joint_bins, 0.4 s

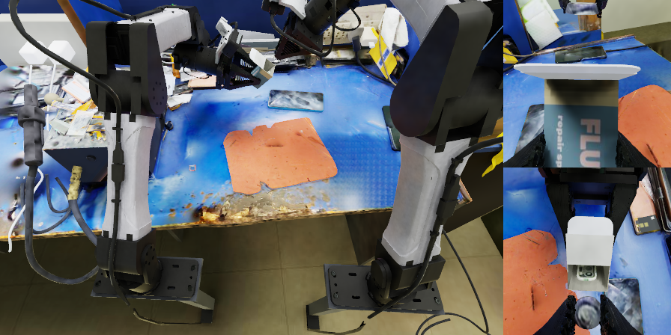R joints 14 119 122 -73 -33 -65, 428 -28 226, 15 60 -79, 99 -13 9, 18. L joints -5 141 121 -78 77 103, 442 26 153, -13 -97 -22, -98 15 -9, 37. Camera -75 1 562, 53 5 -85, 5 -100 -3

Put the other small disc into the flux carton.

130 127 117 139 128 131 32 128 128 128 128 128 128 93
